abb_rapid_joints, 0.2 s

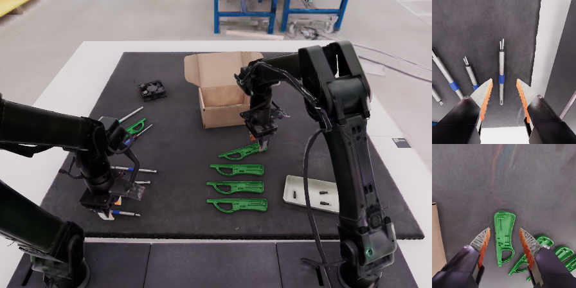R joints 25 131 99 -59 3 89, 409 -135 36, 1 -4 -100, -93 -37 0, 52. L joints -11 78 32 -43 0 86, 176 250 34, -1 0 -100, -99 14 1, 41. Camera -220 -7 623, 73 0 -69, 0 -100 -1
T_ROB_R: MoveAbsJ [25.4,131.1,99.2,-58.7,2.7,88.9], vmax, fine, tool0;
T_ROB_R: g_MoveTo 51.6;
T_ROB_L: MoveAbsJ [-10.7,77.7,31.6,-43.4,-0.2,86.0], vmax, fine, tool0;
T_ROB_L: g_MoveTo 40.8;

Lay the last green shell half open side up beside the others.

T_ROB_R: MoveAbsJ [24.5,133.6,98.6,-56.3,0.7,88.0], vmax, fine, tool0;
T_ROB_R: g_MoveTo 52.3;
T_ROB_L: g_MoveTo 40.2;
